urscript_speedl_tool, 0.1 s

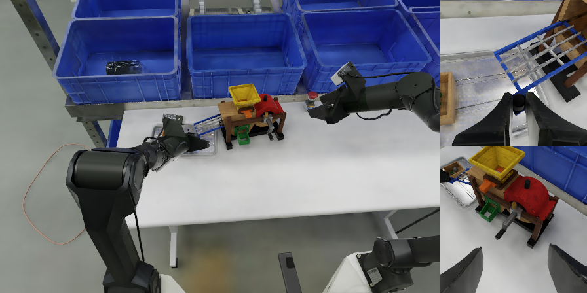R 264 482 526, -59 64 50, 65 0 76, 59. L -87 646 559, 34 55 76, 94 -20 -27, 11. Camera 733, 0 78 63, 100 0 0

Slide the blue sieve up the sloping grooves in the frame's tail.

speedl(in_tool([0.000, 0.000, 0.000, 0.00, 0.00, 0.00]), a=5) # right
rq_move(103) # right
speedl(in_tool([0.018, 0.034, 0.020, -0.04, 0.01, 0.06]), a=5) # left
rq_move(255) # left
